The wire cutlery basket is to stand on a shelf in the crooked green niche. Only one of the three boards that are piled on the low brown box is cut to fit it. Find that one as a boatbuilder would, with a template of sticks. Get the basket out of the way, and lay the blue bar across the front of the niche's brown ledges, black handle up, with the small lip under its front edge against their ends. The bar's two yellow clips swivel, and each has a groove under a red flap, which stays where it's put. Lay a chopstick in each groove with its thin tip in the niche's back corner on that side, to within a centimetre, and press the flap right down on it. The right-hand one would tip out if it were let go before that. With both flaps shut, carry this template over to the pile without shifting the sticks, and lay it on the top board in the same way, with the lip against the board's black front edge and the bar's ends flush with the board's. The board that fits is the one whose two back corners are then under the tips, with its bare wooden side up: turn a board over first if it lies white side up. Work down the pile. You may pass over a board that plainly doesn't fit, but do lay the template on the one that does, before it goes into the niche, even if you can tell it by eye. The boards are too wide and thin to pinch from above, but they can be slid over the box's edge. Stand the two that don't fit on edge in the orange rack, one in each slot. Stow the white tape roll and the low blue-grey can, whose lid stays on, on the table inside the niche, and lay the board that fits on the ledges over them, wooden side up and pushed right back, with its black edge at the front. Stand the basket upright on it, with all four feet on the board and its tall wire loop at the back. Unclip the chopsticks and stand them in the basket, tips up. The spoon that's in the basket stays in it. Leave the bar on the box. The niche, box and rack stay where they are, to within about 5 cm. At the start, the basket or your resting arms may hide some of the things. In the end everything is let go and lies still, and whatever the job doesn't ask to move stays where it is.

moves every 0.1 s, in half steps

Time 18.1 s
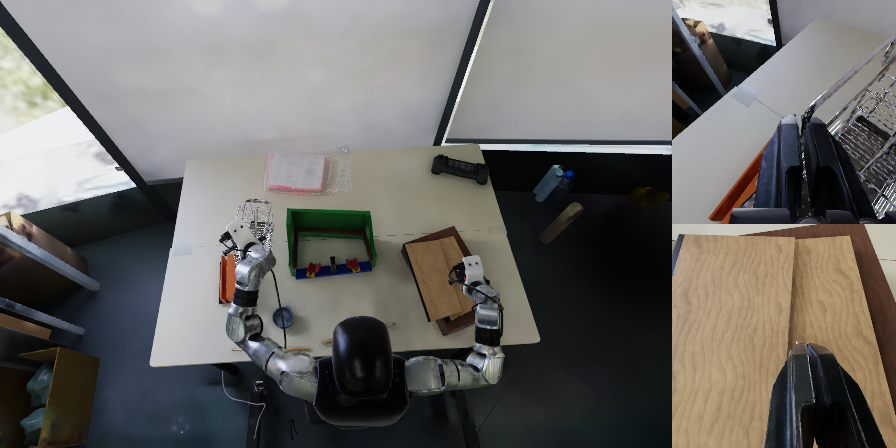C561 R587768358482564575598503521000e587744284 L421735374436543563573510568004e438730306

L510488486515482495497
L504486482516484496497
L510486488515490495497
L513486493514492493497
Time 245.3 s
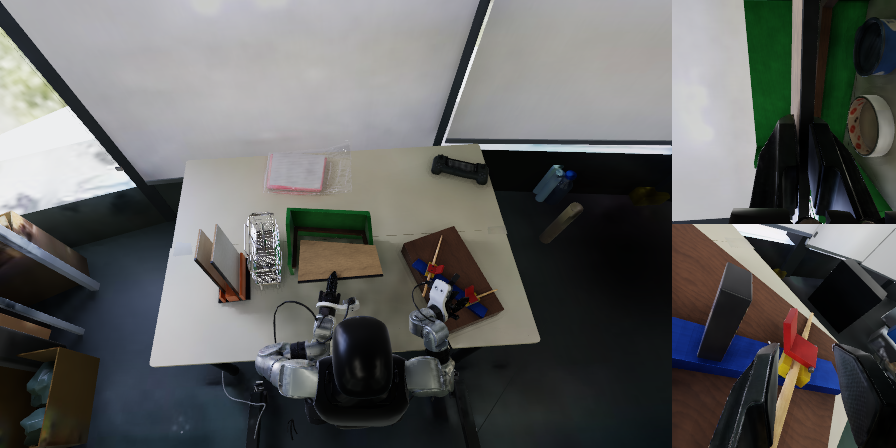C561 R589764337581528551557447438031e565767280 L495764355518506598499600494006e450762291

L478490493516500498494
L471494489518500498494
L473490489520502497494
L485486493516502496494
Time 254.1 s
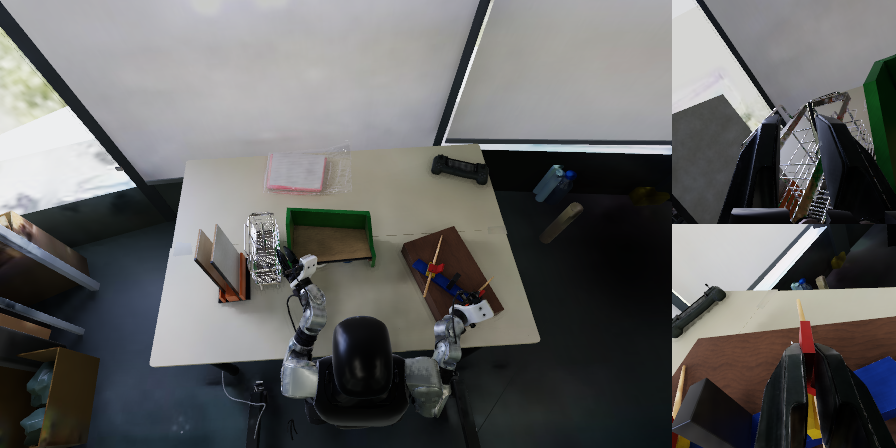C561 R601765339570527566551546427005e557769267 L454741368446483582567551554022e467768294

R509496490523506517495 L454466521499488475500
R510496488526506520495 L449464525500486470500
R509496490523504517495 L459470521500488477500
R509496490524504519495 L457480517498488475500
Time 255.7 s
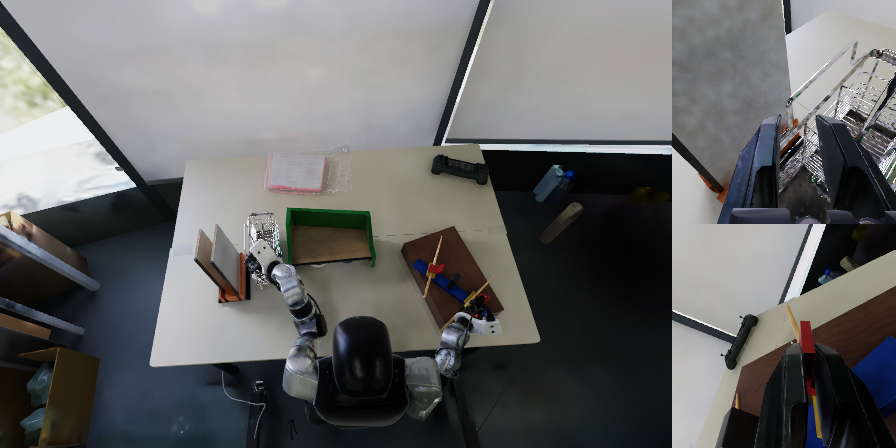C561 R604765336566523571530579447005e550770266 L431748366429537560566507575022e477756313

R503496497 L503500497502498493500
R503496497 L504496499502500495500
R503496497 L504494499503500497500
R501496497 L506494500503500497500
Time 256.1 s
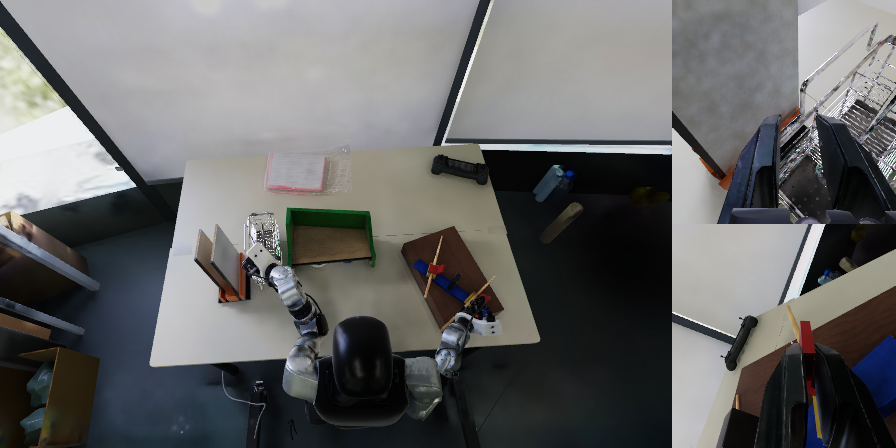C561 R604765335567523571529580447005e550770265 L430751364430542557564504576022e478756313

R502496499 L507492502503502497500
L508488504
L507480508505504502500
L508478510504504505500
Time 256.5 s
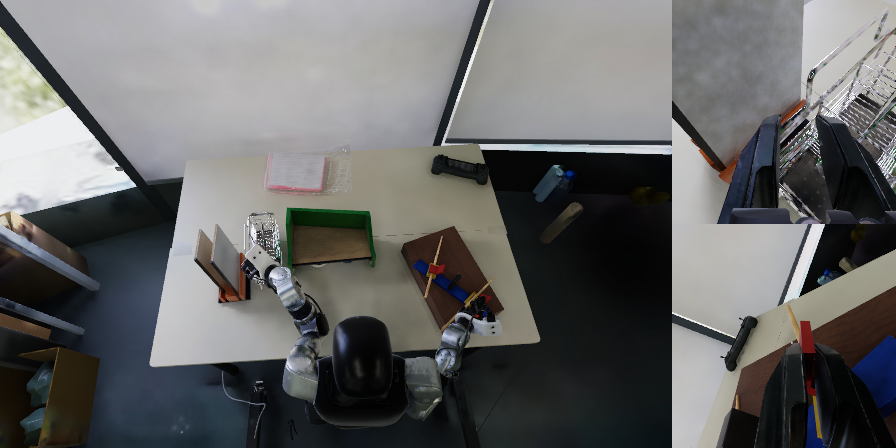C561 R604765335567523571529580447005e550770265 L430752363430544556564502577022e478756313

L508478510504504505500
L510480509505504507500
L510478509505504507500
L510478509505504507500
L508478510505504507500
L508478510505504507500
L508478510505504507500e508494506
L508478510505504507500e508494506
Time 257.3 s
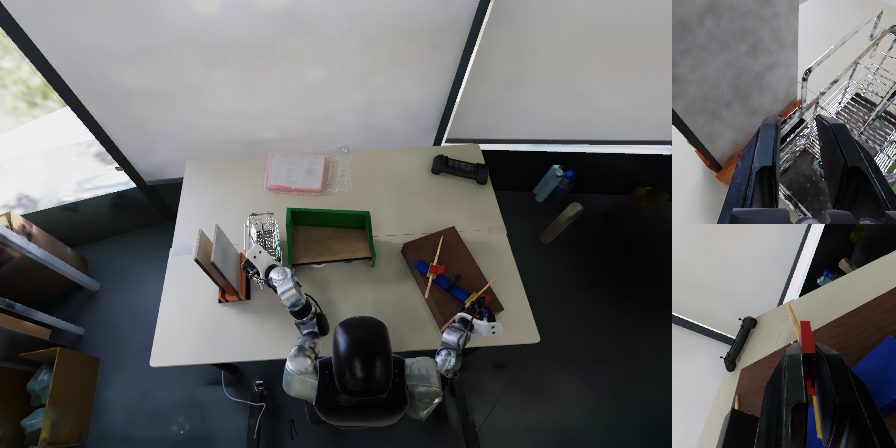C561 R605765335567523571529579447005e550770265 L431752364431545557565502576022e478756313

L504478505505500507500
L505478507505502507500
L507478508504502505500
L508476510504502505500
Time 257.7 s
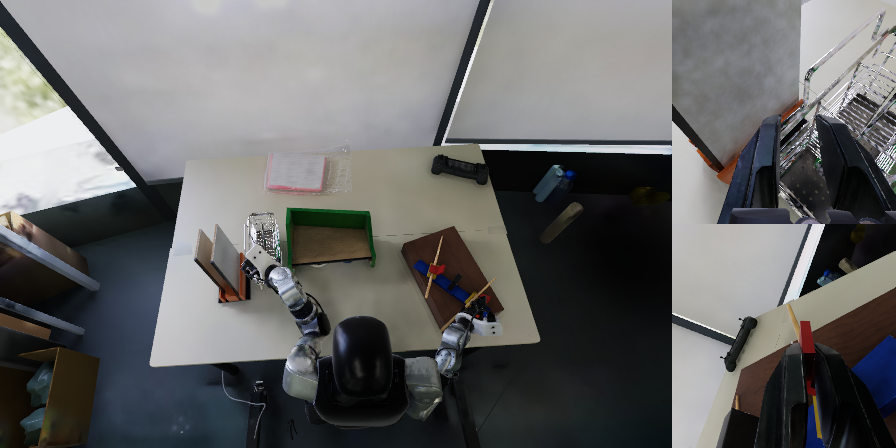C561 R605764335567523571529580447005e550770265 L430752363431544557564502577022e479755313

L507478508505502507500
L507480508505504507500
L507480508505504507500
L507476508505502507500
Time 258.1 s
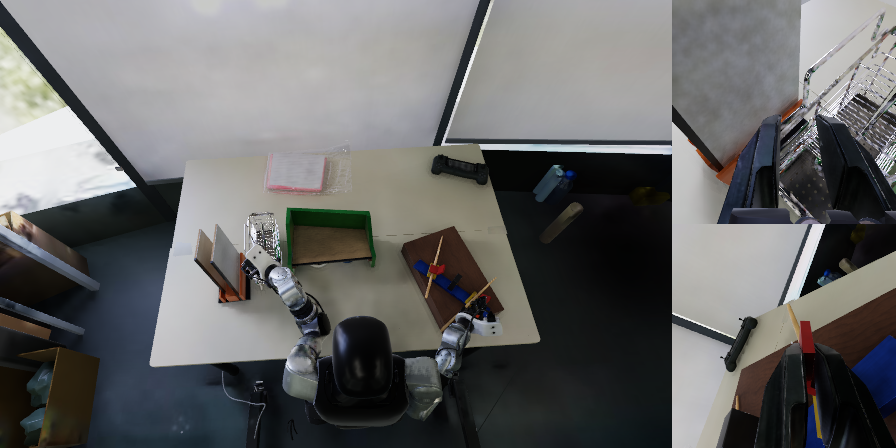C561 R605764335567523571529580447005e550770265 L430752363431545557564501577022e479755313

L507478508505502507500
L507478508505502507500
R498500501500500500517 L499480515504500505500
R498500501500500500517 L491484522502498506500
R498502501498500501512 L484486527502496506500
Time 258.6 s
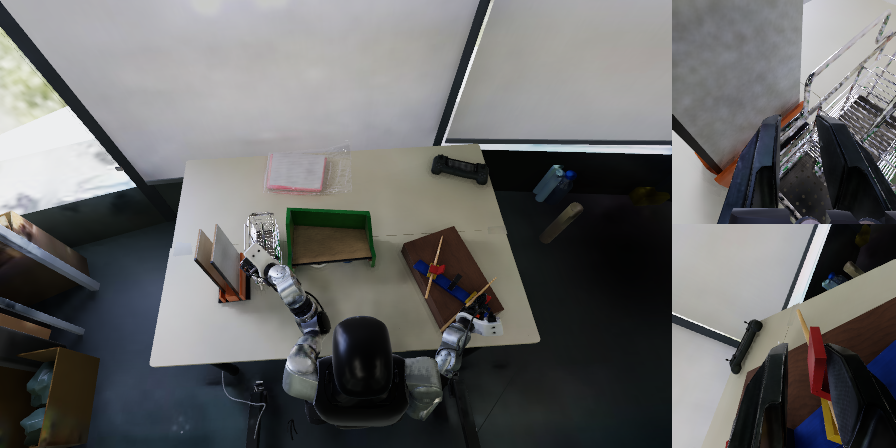C561 R605763335567520571530580449021e550770265 L429753365430545555563502578022e479754314

R497512499494500502500 L482486528504494505500
R508498482494500502500 L483484529506494504500
R517484464494500502500 L483484529506494504500
R515468476488496496500 L491480522504498505478
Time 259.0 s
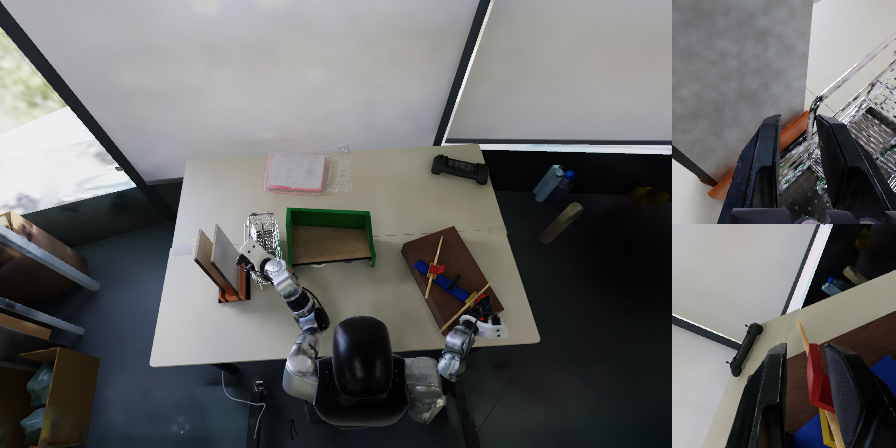C561 R607759332568519571532579448021e554769264 L425755368428546551559502581015e478752315

R507458495481492490500 L499478515505500507478
R500454517472488482507 L504474511505502507491
R497454527467488480507 L505476509505502507500
R490464527469486477505 L505478509505502507500
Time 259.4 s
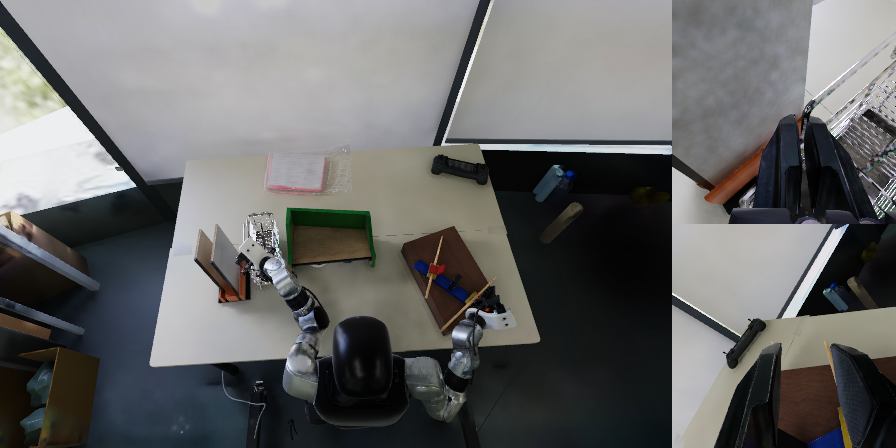C561 R606747336564519574547567442028e565765265 L424755369427546551558501581004e478752316

R486474520471484478500 L505476509505502507500
R477492508476482481500 L505476509505502507496
R468498501483478483500 L505476509503502508496
R457514488490472484500 L505476509503502508496
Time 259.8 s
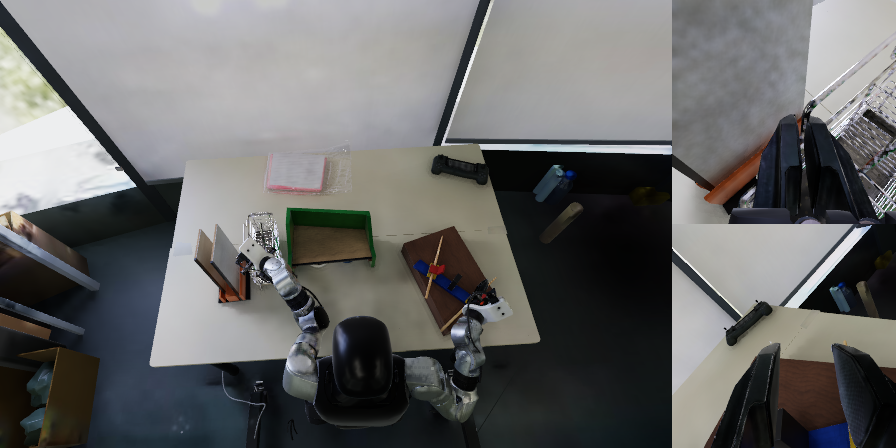C561 R600743338555519581564553444029e571761263 L424755369427546551558501581004e478752316

R448520485495468485500 L505478509503502508496
R440530481499468490500 L505478509505502507496
R438534482500468489500 L505476509505502507496
R440544494500474494500 L505476509504502505496
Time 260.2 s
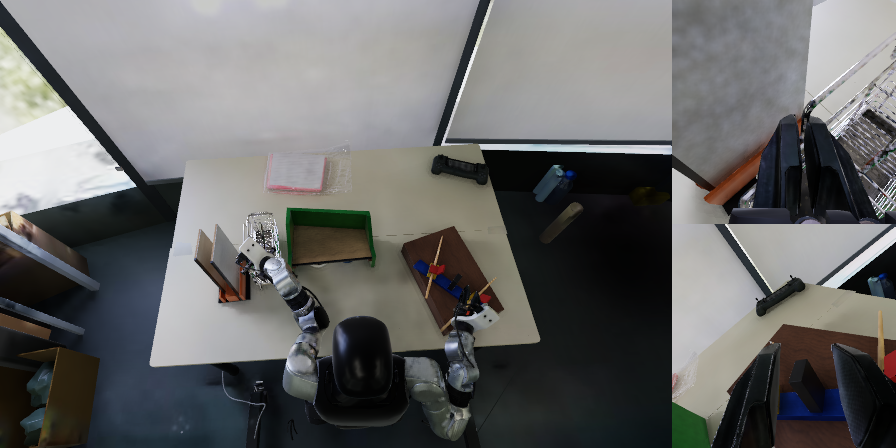C561 R588747336537514592577551461029e564762255 L424755369427546551558501582004e478752316

R441550506496480495500 L507478508502502506496
R451556528492494501500 L507478508503504508496
R460560542489504504500 L507476508503504508496
R469556543487508507500e481522536 L507476508503504508496
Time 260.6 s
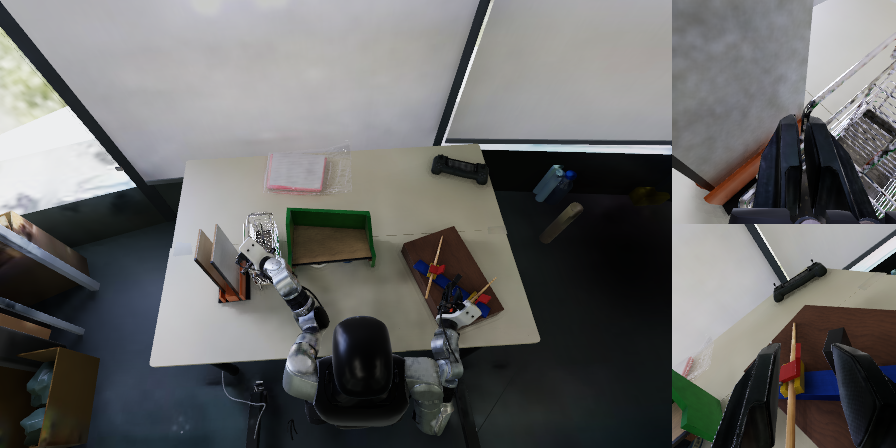C561 R578753341532513594578552466029e556766258 L424755369427546551558501582004e478752316

R481558535484512508500e490514531 L507478508502502506496
R485548531486512507500 L507476508505502507496
R491542529488512508500 L507478508503502508496
R493540522487510507500 L507476508505504507496
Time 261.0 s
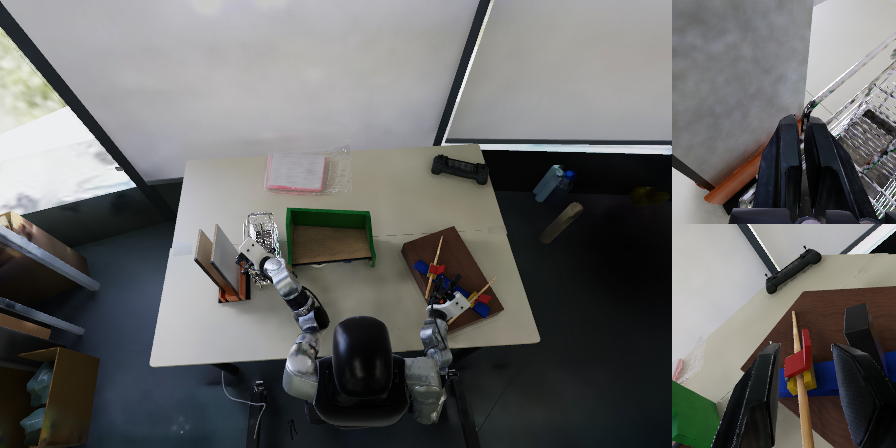C561 R575758347536518591574554460029e554769264 L424755369427546551558501582004e478752316

R495536517489510506500 L507476508502504506496
R496532512489508504500 L507476508502504506496e508492504
R496530512491508503500 L505478509503502508496
R496528512491506503500 L505478509503502508496
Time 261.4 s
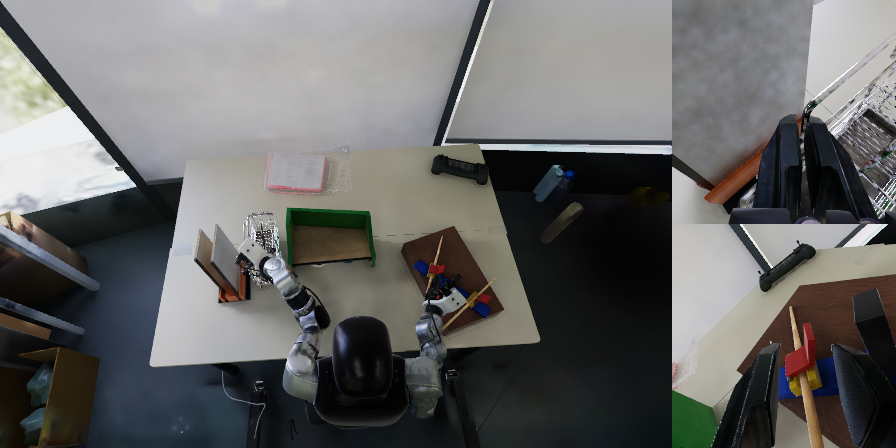C561 R574761350539521590572555456029e552770267 L424755369427546551558501581004e479751316

R496528512491506503500e500502511 L505476509505502507496
R495526510491506503500e502502512 L507478508505502507496
R496522506492504503500 L507478508503502508496
R497518503492502503500 L507476508503502508496
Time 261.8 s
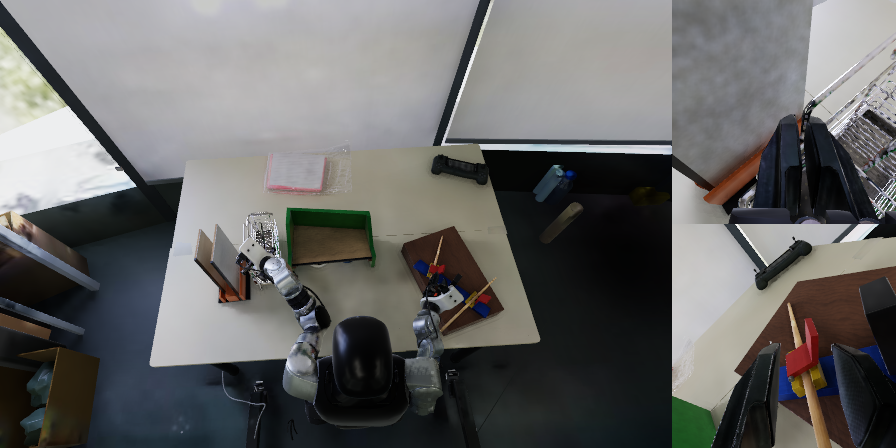C561 R574762352540523589570555454029e552770269 L424755369427546551558501582004e479751316

R498516501494502500500 L505478509502504506496
R498516501494502500500 L505478509502504506496
R497516499494502500500 L506478506502502506496
R499516498494502500500 L507478508503502508496
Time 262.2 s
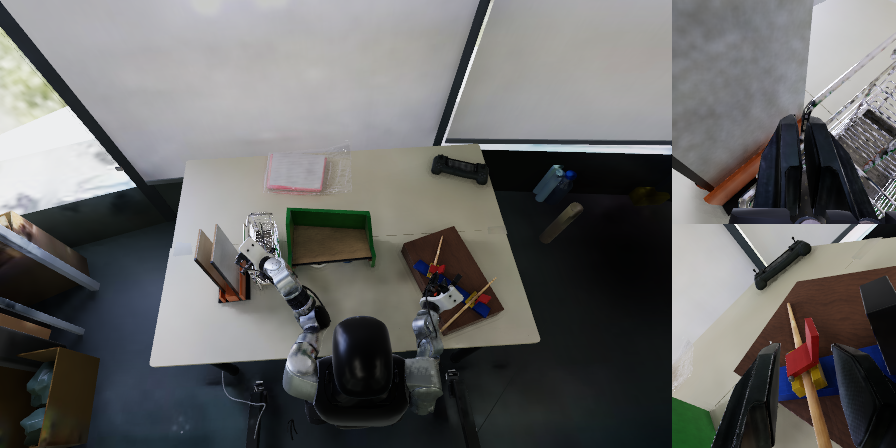C561 R574762352541523588570555454029e552770269 L424755369427546551558501581004e479751316

R500516500494500502500 L507478508503502508496
R500516500494500502500 L507476508505504507496
R499516498494502502500 L507478508502504506496
R499516498494502500500 L507476508502502506496
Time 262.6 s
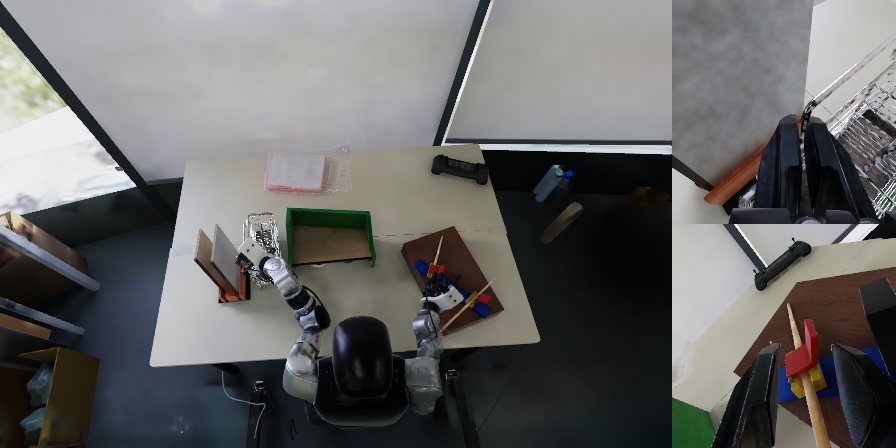C561 R574762352541522589570555454029e552770269 L424755369427546551558501581004e479751316

R499516498494502500500 L507478508503502508496
R497516499492500501500 L507478508503504508496
R499516498492500501500 L507476508503504508496
R499516498492500501500 L507478508503502508496
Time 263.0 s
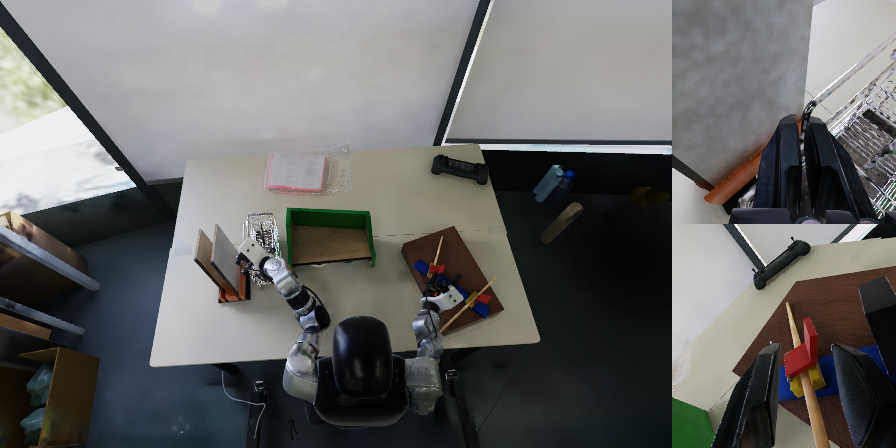C561 R574763352541523588570554454029e552770269 L424755369427546551558501581004e479751316

R499514498 L507478508503502508496
R497514499 L507478508503502508496
R497512499 L505476509505504507496
R498510501 L507478508502504506496
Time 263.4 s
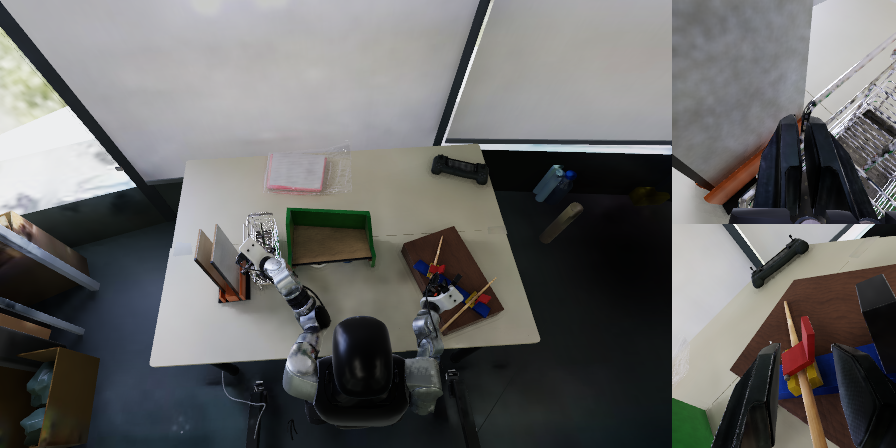C561 R574763352541524588570554453029e553770269 L424755369427546551558501582004e479751316

R498510501 L507478508502502506496
R498508501 L507478508503502508496
R498508501 L507478508503504508496
R504520511494504502500 L508458510505504507496
R509530524492506503500 L505440509503504508496
R515536531492506503500 L505424513503502508496
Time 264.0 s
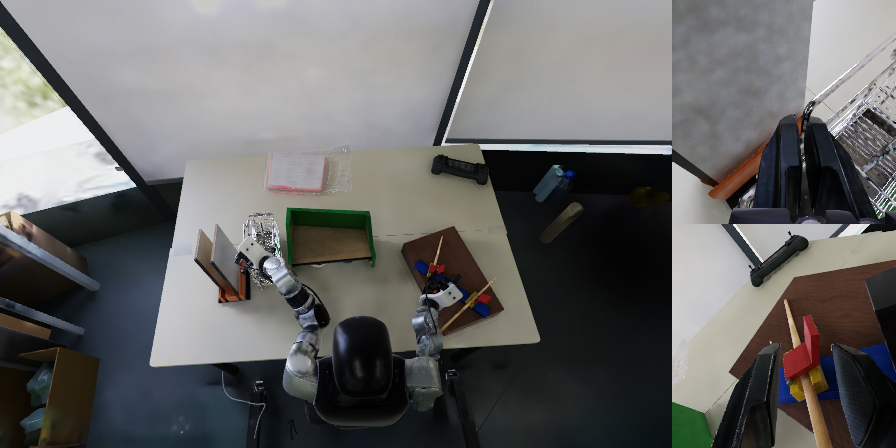C561 R574765355541525587569554452029e553770272 L425753368428549550558502581004e479749317

R520534531494506500500 L504410522508502510496
R522530531494504500500 L504402530510502511496
R522526531 L503404533508502512496
R513520519496502499471 L500428523508502510496
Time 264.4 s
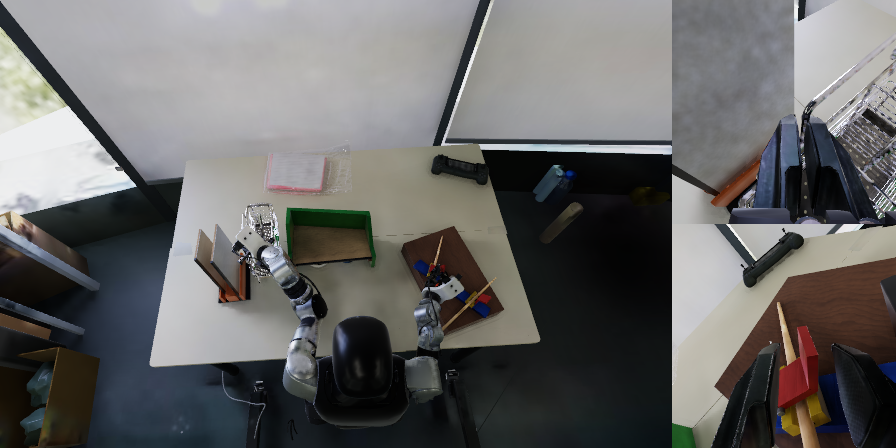C561 R577768360542527587568554450022e553771276 L425744372429548551559502581004e477742321

R506516506496502499471 L501448515508500510496
R503510501497502499485 L501458508508500510496
R500508500497500499495 L501454508510500511496
R500506500497500499495 L501450510512502510496
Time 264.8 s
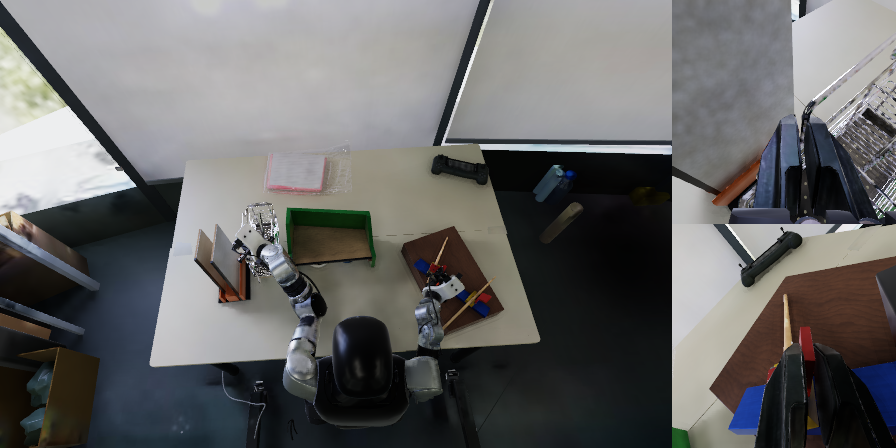C561 R578769361543527586568554450005e554771277 L425744372429550550559503581004e477741322

R498506501497500499495 L501450508512500510496
R500506500 L501450508512500510496
R500506500 L501450508513500512496
R500506500 L501450510513502512496
R500506500 L501450510513502512496
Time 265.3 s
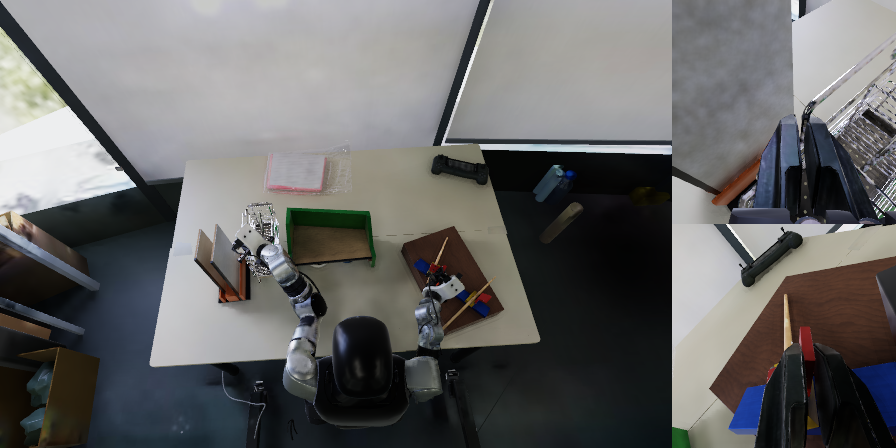C561 R578769361542527587568554450005e554771277 L425744372429550550559503581004e477741322

R499502503489500487495 L501450508513500512496
R495498504480498475495 L498450507510500511496
R495494504475496466495 L499450509510500511496
R492494503474494463495 L501452508510500511496
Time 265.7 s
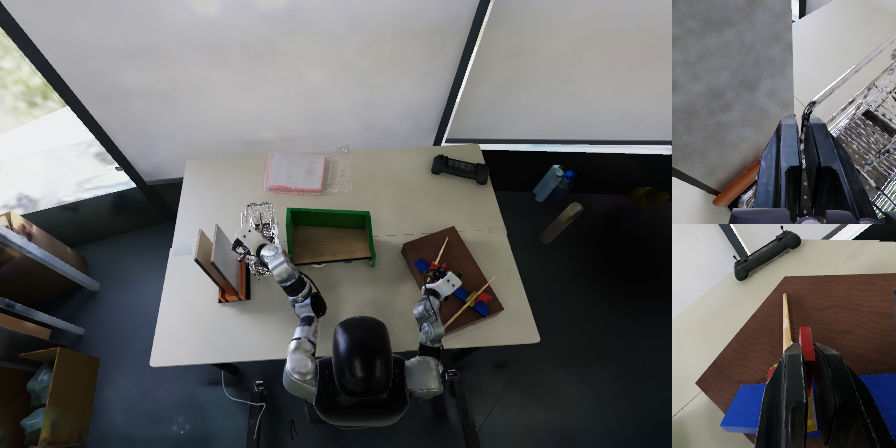C561 R578768361545529585576538447005e557770279 L425744372429550550559503581004e477740322

R492494503474494463495 L503452509512500510496
R491494503474496463495 L501452508513500512496
R491496503476496464495 L501450508513502512496
R491496503476494464495 L501448508513500512496
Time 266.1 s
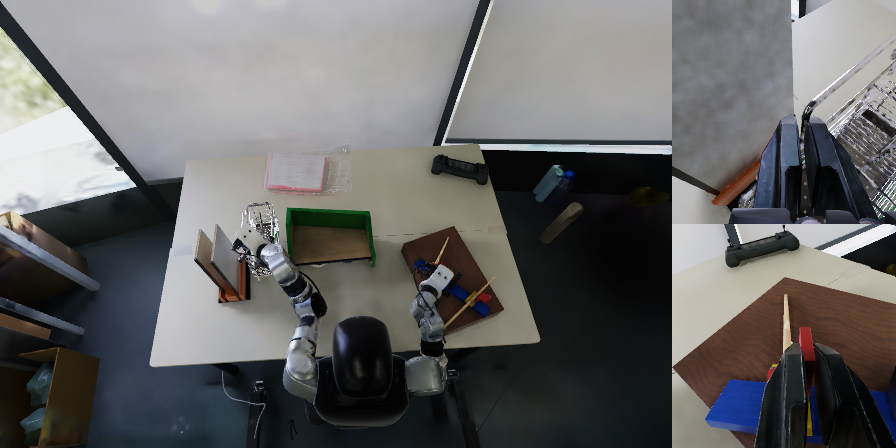C561 R577766362549530582583512446005e561768283 L425744372429550550559503581004e477740322

R491496505475494464495 L501450508512500510496e510486505
R489496506474494463495 L501452508510500511496
R489498506474496463495 L499452509510500511496
R489498504474496463495 L499450509511500513496
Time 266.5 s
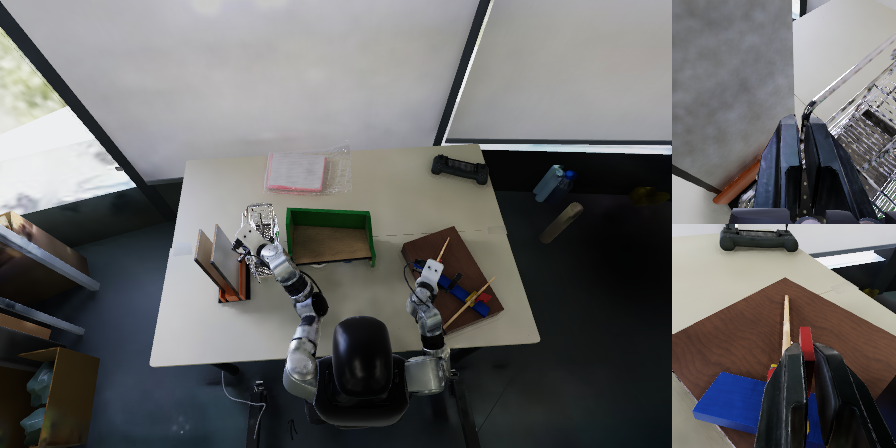C561 R575765363553530579585485449005e564766288 L425744372429550549559503581004e478740322

R489500506474494463495 L501450510513502512496
R489500506474494463495 L501448510513502512496
R489500506476494462495 L501448508513502512496
R489502506476496464495 L501450508513500512496
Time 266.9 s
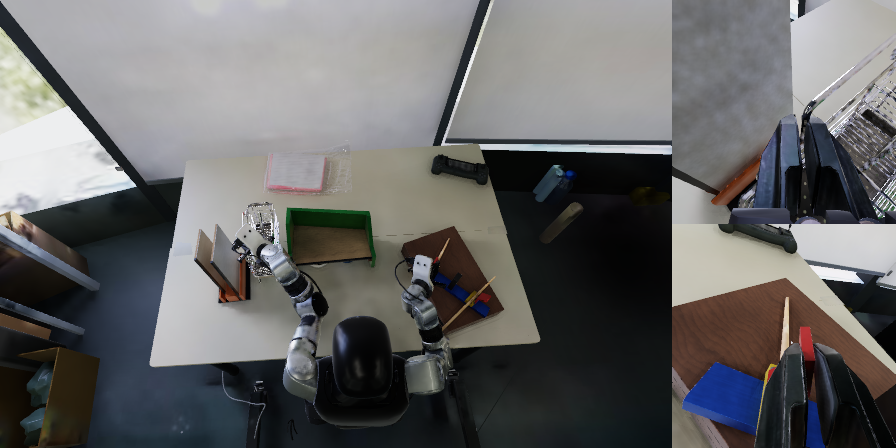C561 R573764364556528578580459456005e565764293 L425744372429550550559503581004e478740322

R490502508476496464495 L501450508513500512496
R490504508474496463495 L499452509511500513496
R490504508474494463495 L498452507511500513496
R490504508474494463495 L498452507510500511496
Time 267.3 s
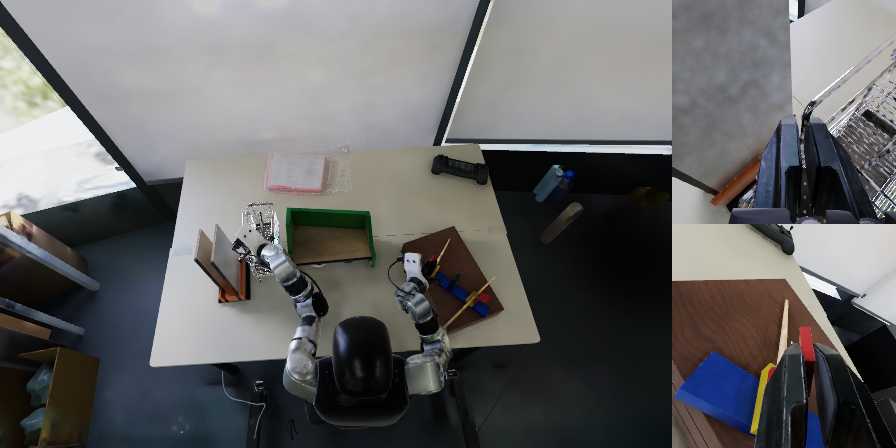C561 R571764366560526576570437466005e564762299 L425744372429550550559503581004e478740322

R489504506474496463495 L498452507510500511496e510486505
R490504508474496463495 L498452507510500511496e510484505
R495504504483498476495 L498452507513500512496
R497504503492498490495 L498448507513500512496
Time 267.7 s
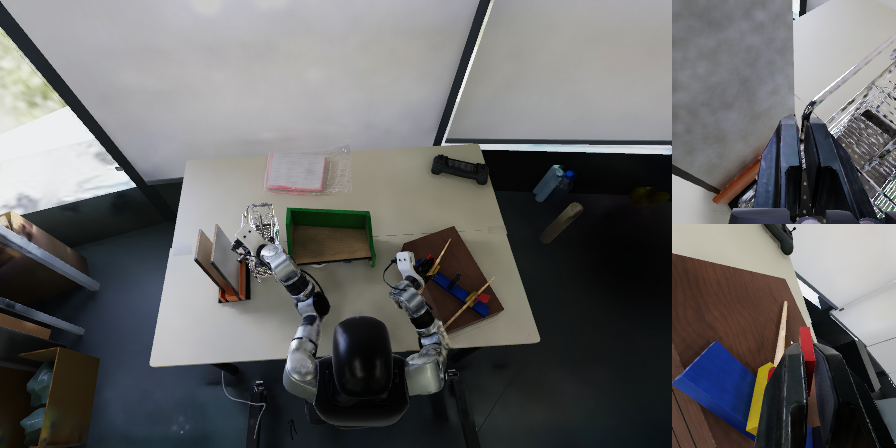C561 R570764366562523575558422476005e563760302 L425744372429550550559503581004e479739322

L501448510513502512496
L499450509511500513496
L501450508511500513496
L501450508511500513496
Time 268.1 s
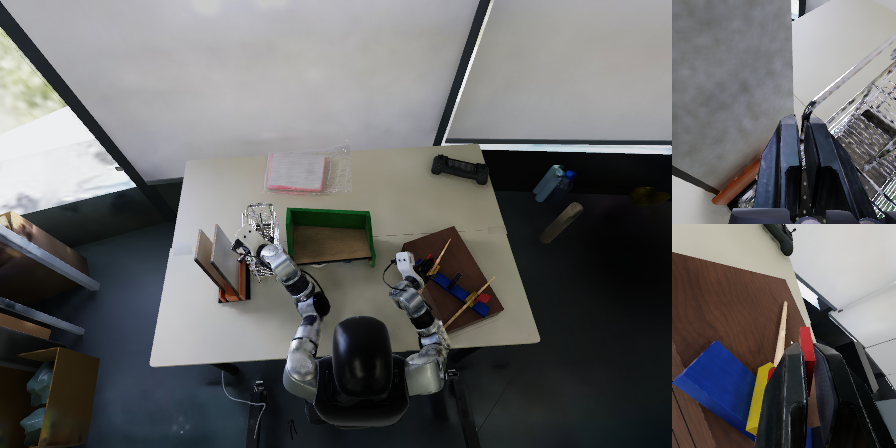C561 R570764366562523575557421477005e563760302 L425744372429550550559503581004e479739322

L499448509513500512496
L500448511513500512496
L500448511513500512496
L501450510513502512496
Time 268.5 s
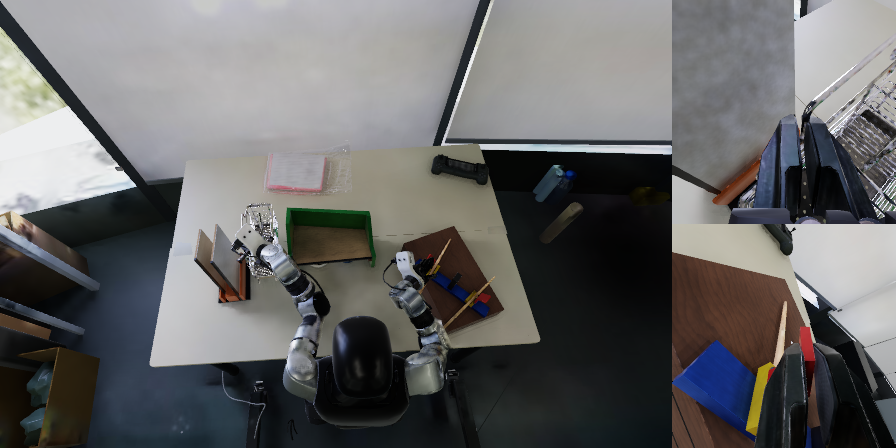C561 R570764367563523574557421477005e563760303 L425744372429550549558503581004e479739322

L503448509513502512496
L503448509513502512496
L501448510511502513496
L500500500500500500496
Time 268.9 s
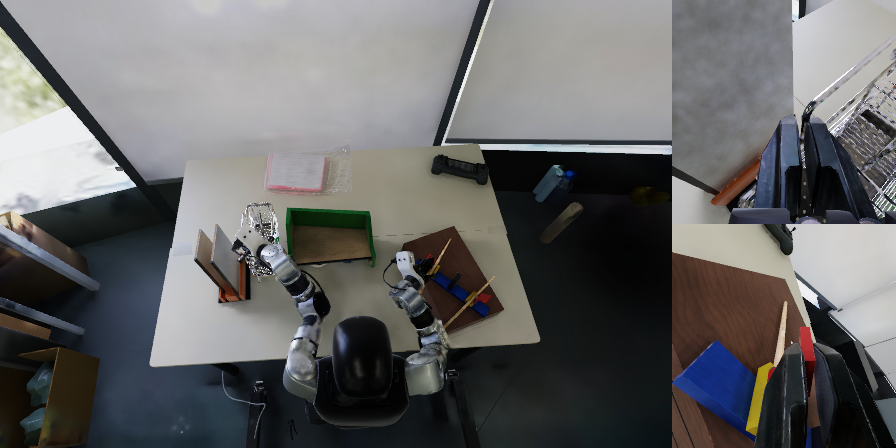C561 R570764367563523574557421477005e563760303 L425745372429550550559503581004e479740322

hold
L501488502
L501460510510502509496
L500454513510502511496
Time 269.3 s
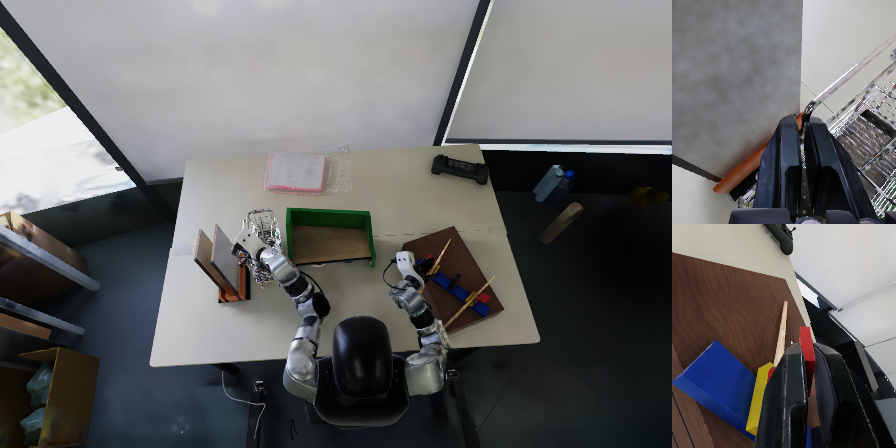C561 R570765367563523574557421477005e563760303 L425750370431555547558504581004e479740322

L500454513510502511496
R500500500500500500517 L493426517514504514496
R500500500500500500517 L485396522515504518496
R500498500502500499512 L480372528516506522496
R502492499 L485370529514508522496
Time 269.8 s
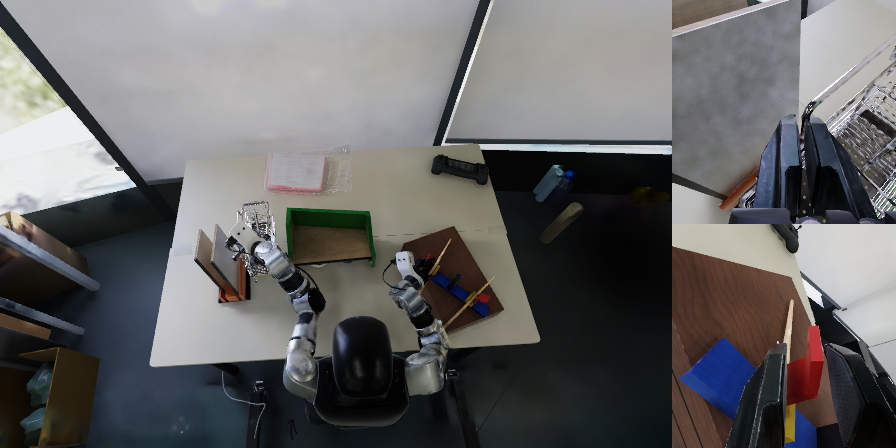C561 R569766367562526575558422479021e563760303 L422739373430551549559503581004e476735323

R502492499 L493402522511508517496
R487480507 L496404518510510516496
R472466512 L496394518512512517496
R473464514 L493390517513510519496
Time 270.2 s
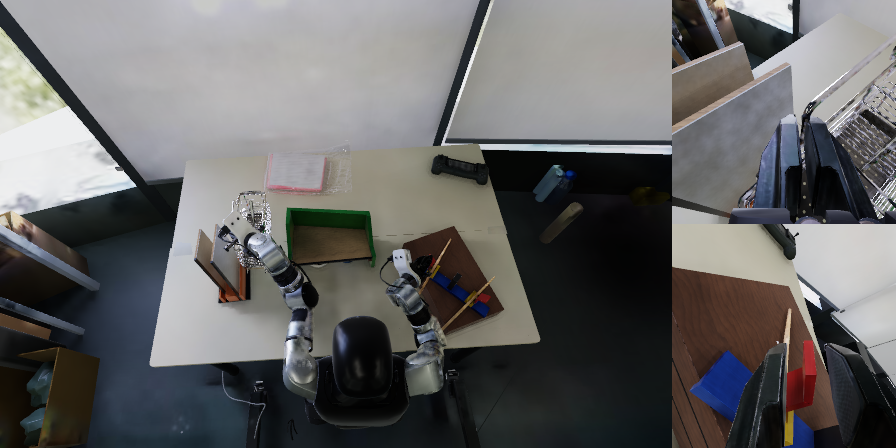C561 R566762368562524575558422477021e560759305 L420729375431548554563504578004e472727324

R490474514504504505500 L500390517512514517496
R504478516508506512500 L504388518512518515496
R506476517512506515500 L504384516512518517496
R516474522516506520500 L512386517512524515496
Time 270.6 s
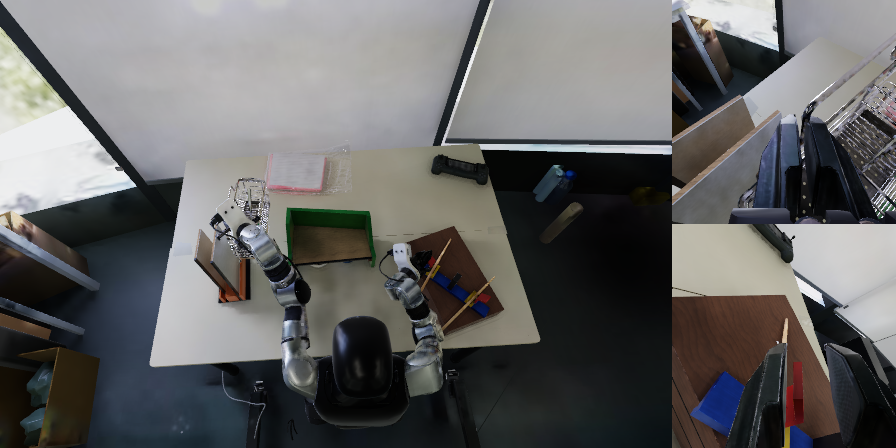C561 R566759371563526574562426473021e559757308 L420715378435544562571503571004e467717324

R526472525520508527500 L521388518511532513496
R524474521519508523500 L519404512510526511496
R526474525520508527500 L527416511508530512496e496448482
R532470529523510530500 L538418512508538510496
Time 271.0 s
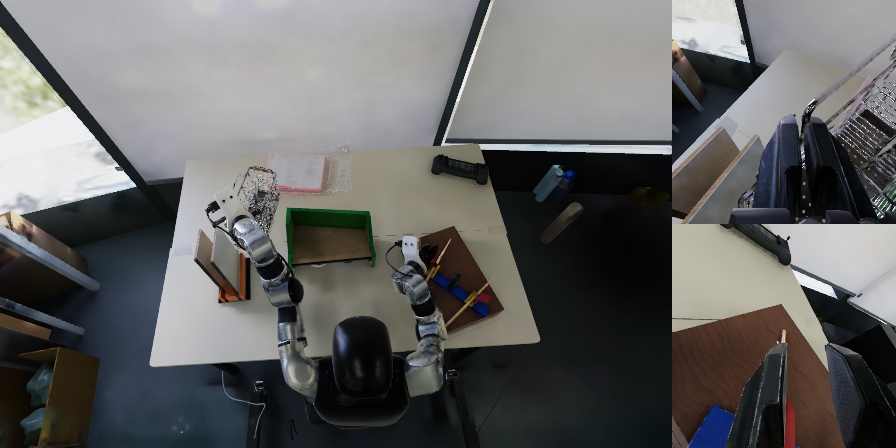C561 R571756375562528573571440463021e561755309 L425704382450542576584501554004e464708321

R539466533525512536500 L541418507510540511496
R539468531526512537500 L539428503510540509496
R535474528522510537500 L548444504507542508496
R533478526520510538500e516480509 L555450506506544506496
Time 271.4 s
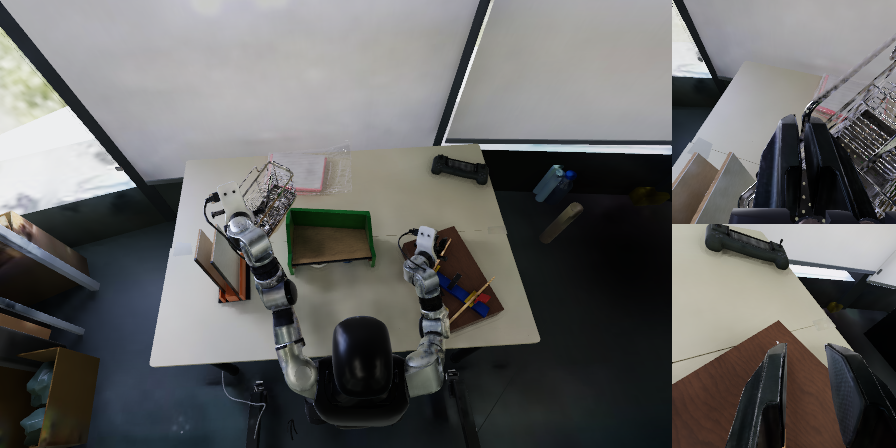C561 R578753380561533573579461452021e563753311 L433697383471541586595500531004e462702318

R530484523516508539500 L561462506506546506496
R526490520514506540500 L561468504508546506496
R521498518510504541500 L565476502506546506496
R521500516508504540500 L566482502506546506496
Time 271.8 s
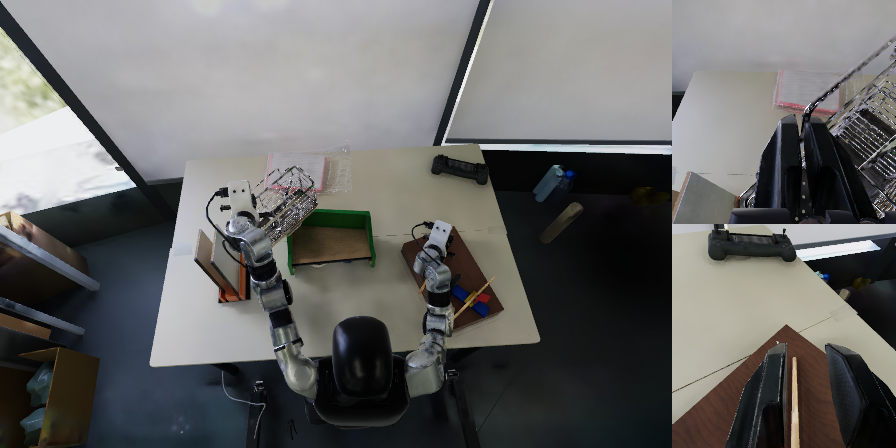C561 R582754383554543572583484447021e565750312 L444697384498542591600498503004e460703317

R517506511504502541500 L571492502506546506496
R516510509502502540500 L570498500506546506496
R511516507500498540500 L574506499506544506496
R508520504497496539500 L576510498506544504496
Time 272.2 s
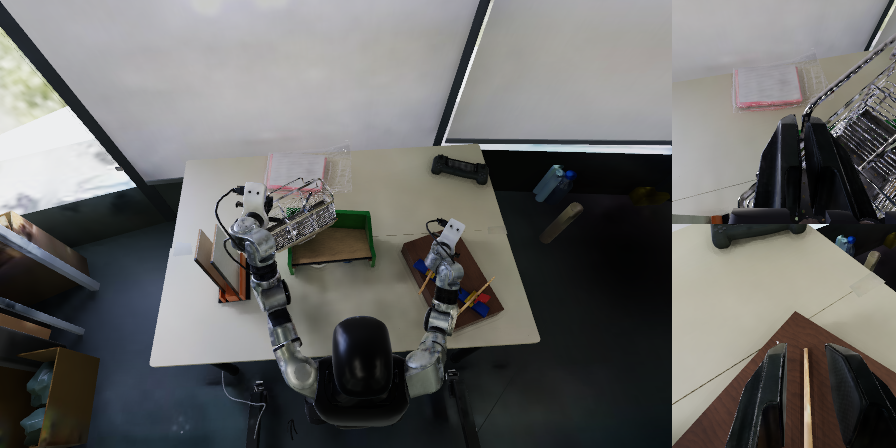C561 R585758384543556571584504446021e566748313 L455703385522544587597497477004e458708319

R503512501497496527500 L554500498506532506496
R499510503498496524500 L554504498506530506496
R499512503497496527500 L559514500506530506496
R501512502497496527500 L561518499506530504496
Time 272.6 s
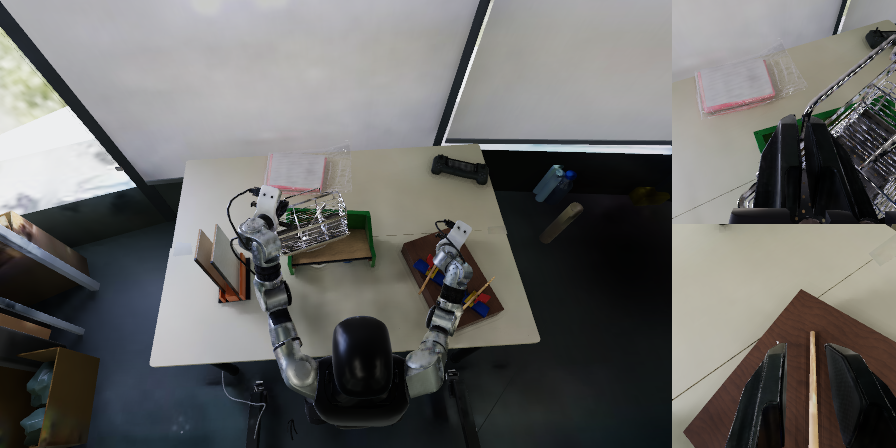C561 R585763383532565569583516447021e568747313 L465710386537545581591497459004e458715320

R501514502497494527500 L559518498508530504496
R499516503497494527500 L554520498508526506496
R499512503497494527500 L552522496508524506496
R497502503498496518500 L535500496510516503496
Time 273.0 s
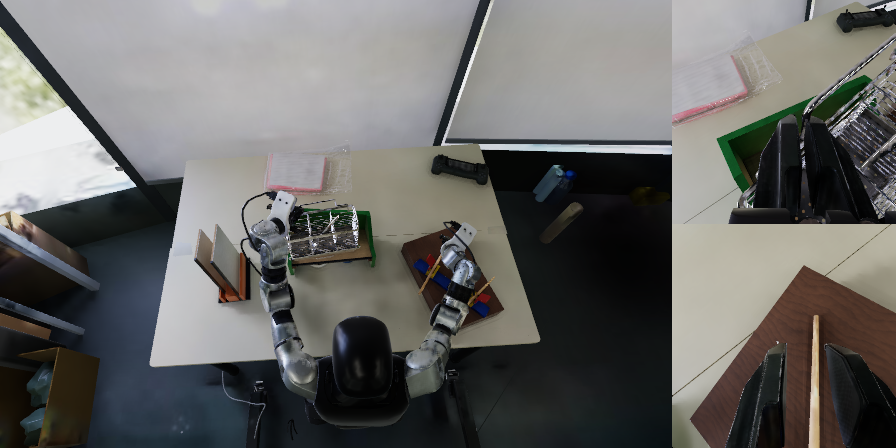C561 R586767383519572567581527448021e570744313 L474719386548547574585497447004e459722322

R499500503499498515500 L527494497510514503496
R498500505500498513500 L523496500510512503496
R501498504500498513500 L525504499508512504496
R502494506501498510500 L523498498508510504496
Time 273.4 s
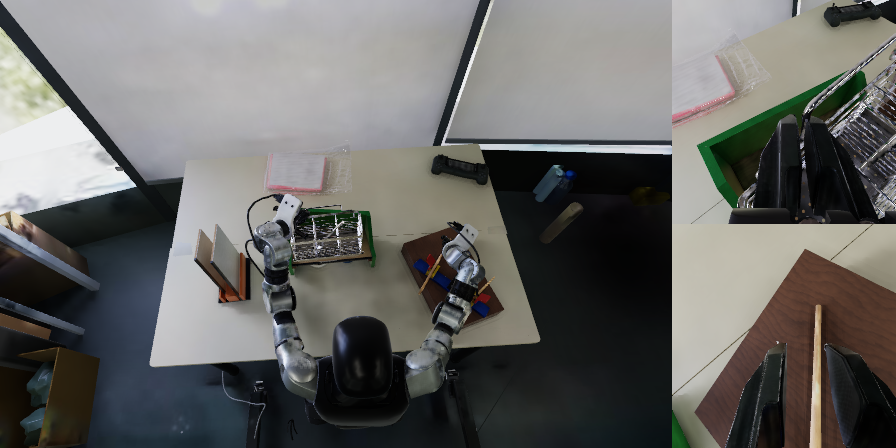C561 R585770383511575565579533448021e571742313 L477723386553547571581497442004e459726322

R504494505502498506500 L519490500510508505496
R501494504501498504500 L517488500510508503496
R504492505501500504500 L515488499510506503496
R506490504501500504500 L513488500508506504496
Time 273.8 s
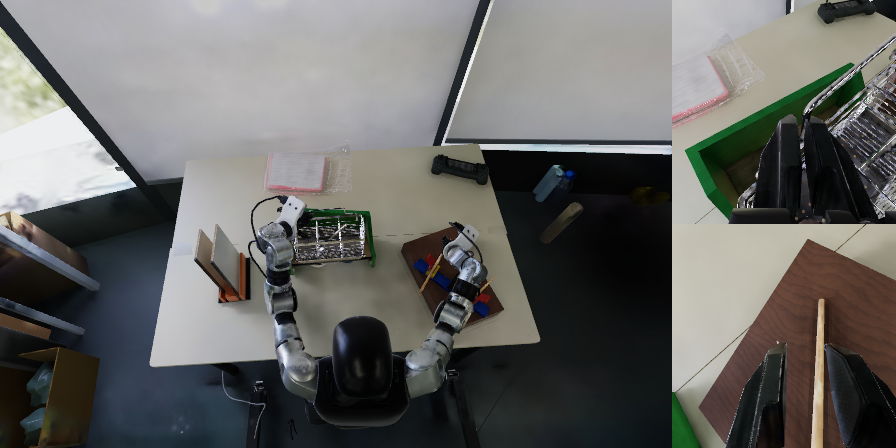C561 R585771383506576564578536449021e571740314 L480726386555547569579498439004e460728322

R506492504501500504500 L513488500508506504496
R506492504 L513486500508506504496
R506488504 L509486501507504502496
R506484506 L506480500507504502496
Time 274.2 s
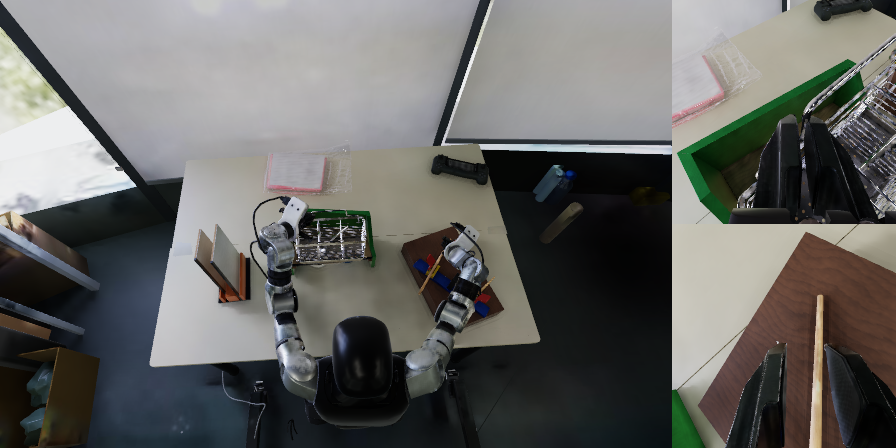C561 R585772382504577564577538449021e572739314 L481727386556547568578498437004e460729322

R506484506 L504478501510502503496
R506484506 L504478501507502502496
R506484506 L504476501508502504496
R506484504 L504476501507502502496
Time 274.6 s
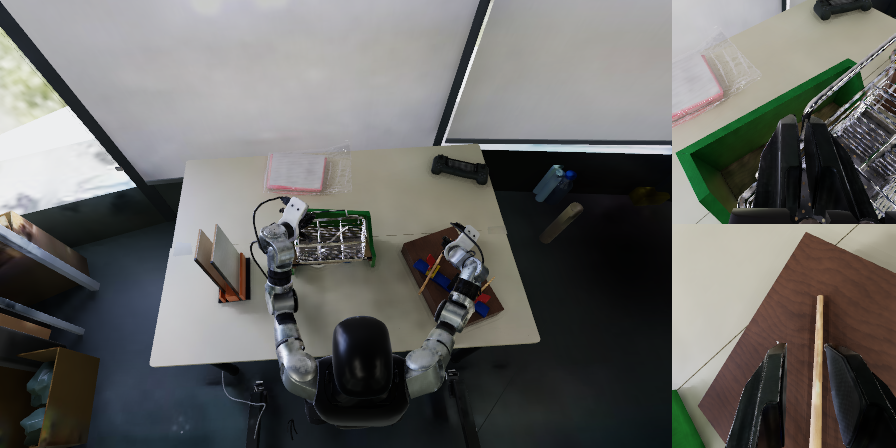C561 R585772382504577564577538449021e572739314 L481727386556547568578498437004e460729322

R506482506 L504474501510502503496
R506484506 L504474499510502503496
R506484506 L504474499510502503496
R506484506 L504476501509502501496
